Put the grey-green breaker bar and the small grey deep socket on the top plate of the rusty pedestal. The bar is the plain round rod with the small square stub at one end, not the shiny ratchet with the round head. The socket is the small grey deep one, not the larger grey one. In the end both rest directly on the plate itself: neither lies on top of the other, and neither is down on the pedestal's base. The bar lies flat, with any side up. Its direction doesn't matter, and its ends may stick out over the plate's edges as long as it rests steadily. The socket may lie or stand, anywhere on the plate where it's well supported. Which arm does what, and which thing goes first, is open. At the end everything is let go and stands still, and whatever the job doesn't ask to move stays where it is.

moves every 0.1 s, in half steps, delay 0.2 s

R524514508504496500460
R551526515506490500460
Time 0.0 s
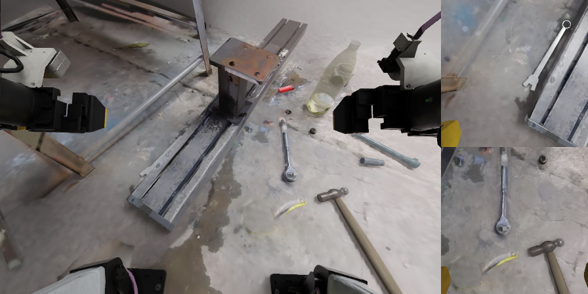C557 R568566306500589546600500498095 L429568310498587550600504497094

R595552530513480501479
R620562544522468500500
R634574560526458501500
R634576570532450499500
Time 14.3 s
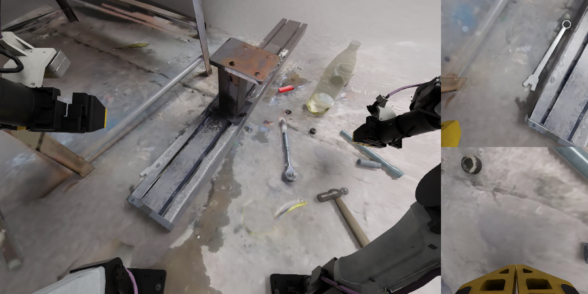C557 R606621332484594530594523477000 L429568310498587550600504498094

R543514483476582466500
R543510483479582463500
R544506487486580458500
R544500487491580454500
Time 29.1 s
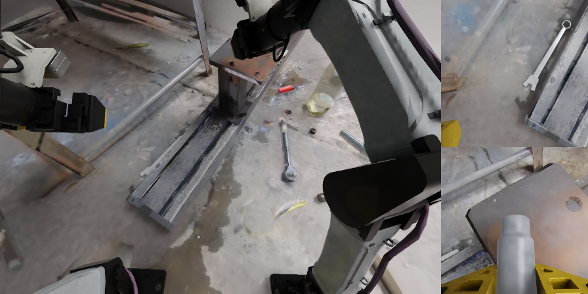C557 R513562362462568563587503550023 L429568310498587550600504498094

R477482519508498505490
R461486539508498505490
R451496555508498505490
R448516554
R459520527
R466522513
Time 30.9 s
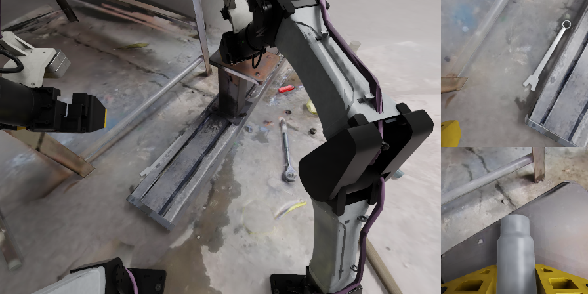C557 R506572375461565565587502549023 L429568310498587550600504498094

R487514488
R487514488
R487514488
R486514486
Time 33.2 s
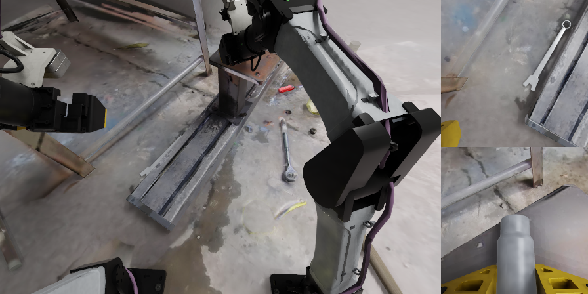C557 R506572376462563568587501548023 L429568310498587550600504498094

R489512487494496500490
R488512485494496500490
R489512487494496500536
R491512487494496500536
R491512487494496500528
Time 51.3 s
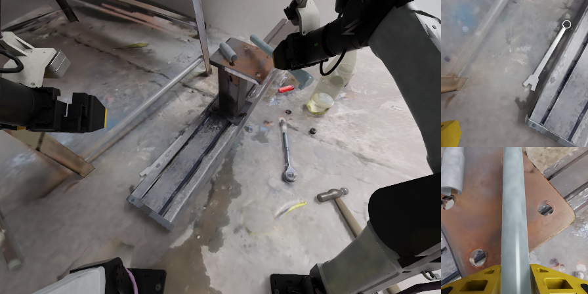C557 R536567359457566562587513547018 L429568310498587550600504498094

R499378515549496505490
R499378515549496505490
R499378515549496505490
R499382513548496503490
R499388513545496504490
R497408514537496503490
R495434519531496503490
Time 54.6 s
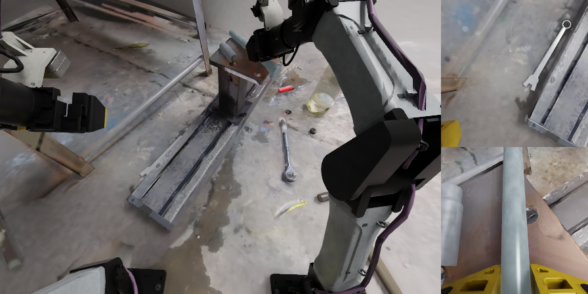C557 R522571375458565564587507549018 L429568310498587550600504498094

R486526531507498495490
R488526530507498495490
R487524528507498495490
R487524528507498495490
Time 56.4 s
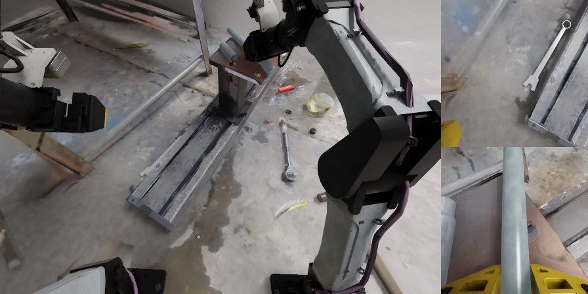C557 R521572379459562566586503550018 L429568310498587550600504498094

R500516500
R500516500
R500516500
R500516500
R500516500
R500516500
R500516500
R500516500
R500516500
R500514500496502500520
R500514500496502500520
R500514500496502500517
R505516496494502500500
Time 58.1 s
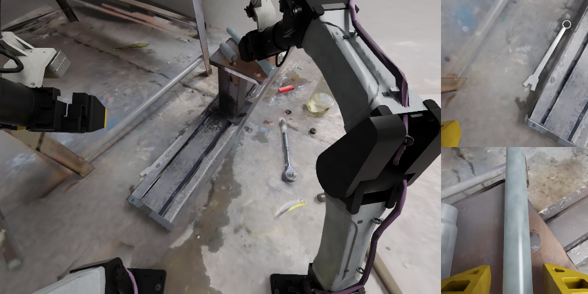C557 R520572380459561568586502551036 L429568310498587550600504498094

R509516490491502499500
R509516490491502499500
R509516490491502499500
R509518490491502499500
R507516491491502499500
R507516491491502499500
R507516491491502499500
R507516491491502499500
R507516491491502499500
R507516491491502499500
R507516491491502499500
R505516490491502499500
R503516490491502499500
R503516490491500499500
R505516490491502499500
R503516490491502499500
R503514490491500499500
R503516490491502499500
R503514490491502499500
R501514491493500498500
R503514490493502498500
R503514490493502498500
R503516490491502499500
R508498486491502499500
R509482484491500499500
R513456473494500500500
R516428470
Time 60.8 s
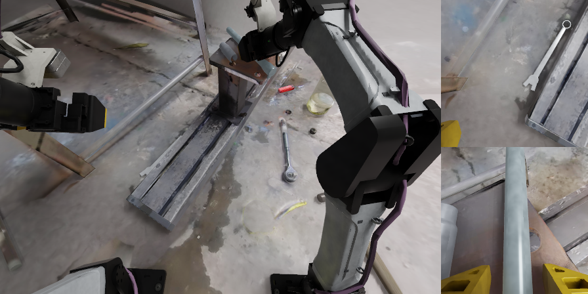C557 R520572379459562567586502551036 L429568310498587550600504498094

R529406448
R542386432510500503500
R553390409511498502500
R557378392516496502500
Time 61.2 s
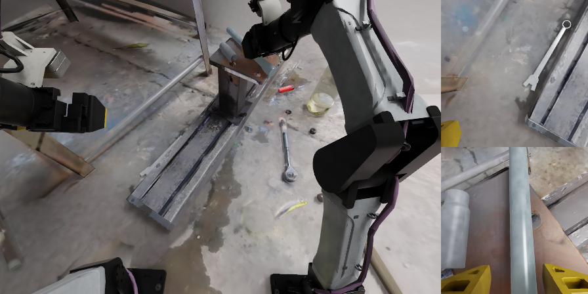C557 R523569374460568562587506549036 L429568310498587550600504498094

R545380401520494503500
R534386421525492503500
R513418456522492502500
R501448480518490502500
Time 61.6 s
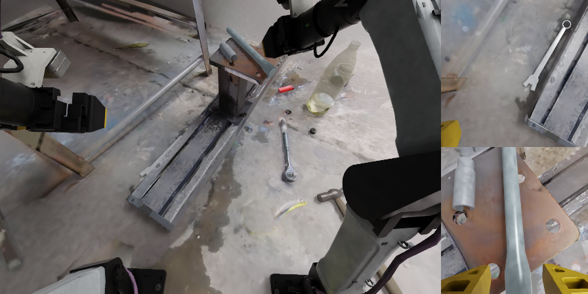C557 R533559359462569561588507547036 L429568310498587550600504498094

R494460496518492502500
R493458498518492502500
R496454500520494501500
R496444501522494502500
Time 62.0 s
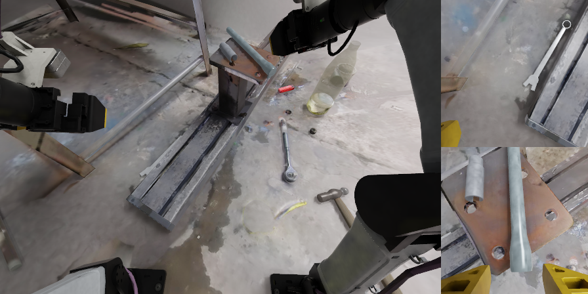C557 R534557355461569561588508548036 L429568310498587550600504498094

R496444501522494502500
R494442502522494502500
R496442501522494502500
R496442501524494501500
R495442504524494501500
R495442504524494501500
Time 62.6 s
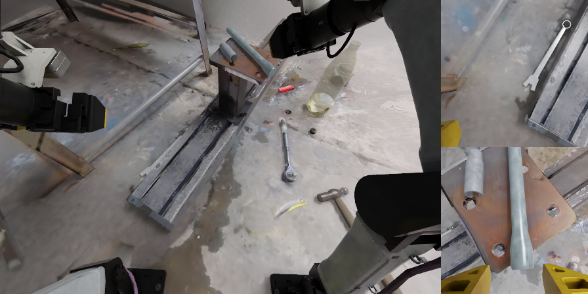C557 R534558355461570560588508548036 L429568310498587550600504498094

R495440504524494501500
R495442504524494501500
R495442504524494501500
R495442504524494501500
R495442504524494501500
R495442504524494501500
R497442503524496501500
R499446503522496502500
R500456500516498502500
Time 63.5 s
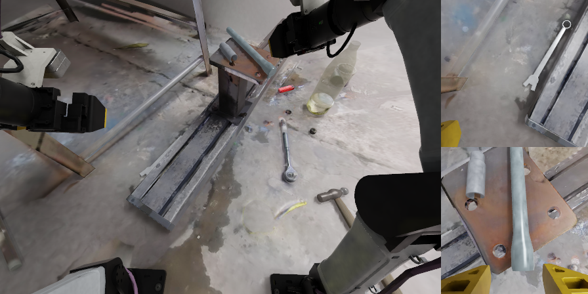C557 R534557355460569560587507549036 L429568310498587550600504498094

R501470502511500500500
R501480504507500502500
R501486504
R501488504
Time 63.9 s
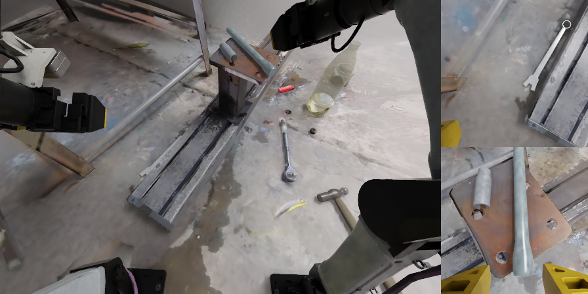C557 R533552355459565564586505550036 L429568310498587550600504498094

R501490504
R501490504
R501490504
R501490504
R501490504
R501490504
R501490504
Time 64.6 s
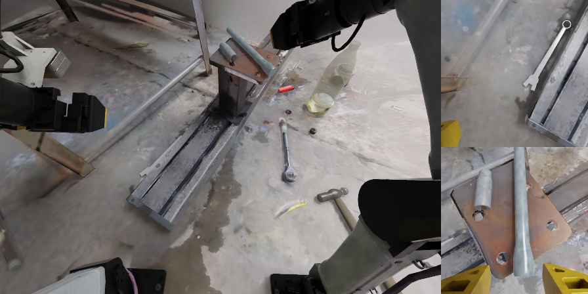C557 R533551355459564564586505551036 L429568310498587550600504498094

R501490502
R501490502
R501492502
R501492502
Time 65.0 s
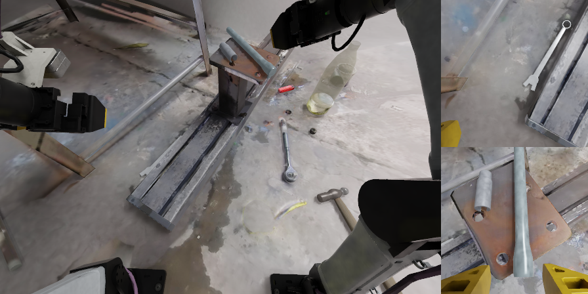C557 R533551355459564564586505551036 L429568310498587550600504498094

R501492502
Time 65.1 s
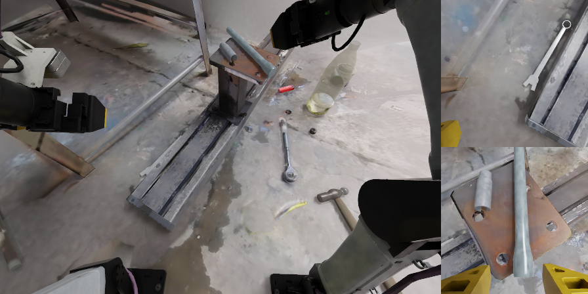C557 R533551355459564564586505551036 L429568310498587550600504498094

done
